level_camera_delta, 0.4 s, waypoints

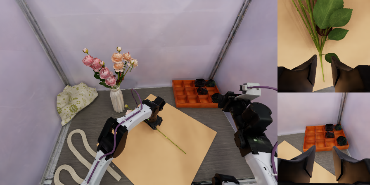R 392 483 421, 13 0 99, 99 0 -13, 40. L 88 784 439, 7 97 24, 70 -22 68, 31. Camera 831, -2 73 69, 100 3 0

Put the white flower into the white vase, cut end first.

R500500500500500500501 L498521495494498501499
